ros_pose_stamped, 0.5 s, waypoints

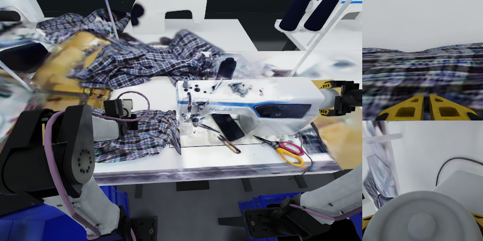R 392 -523 172, 66 11 -74, -75 0 -66, 77. L 432 282 20, 70 -1 -71, -2 -100 0, 5. Camera 20 83 596, 56 -5 -82, -6 -100 3
right_pose: {position: {x: 0.3922, y: -0.5231, z: 0.1719}, orientation: {x: -0.672, y: 0.648, z: -0.214, w: 0.287}}
right_gripper: {position: 0.0768}
left_pose: {position: {x: 0.4317, y: 0.2817, z: 0.0200}, orientation: {x: 0.925, y: -0.007, z: 0.381, w: 0.002}}
left_gripper: {position: 0.0050}

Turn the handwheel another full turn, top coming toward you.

right_pose: {position: {x: 0.4046, y: -0.5275, z: 0.1997}, orientation: {x: -0.600, y: 0.535, z: -0.403, w: 0.438}}
right_gripper: {position: 0.0657}
left_pose: {position: {x: 0.4319, y: 0.2817, z: 0.0198}, orientation: {x: 0.925, y: -0.008, z: 0.381, w: 0.002}}
left_gripper: {position: 0.0047}
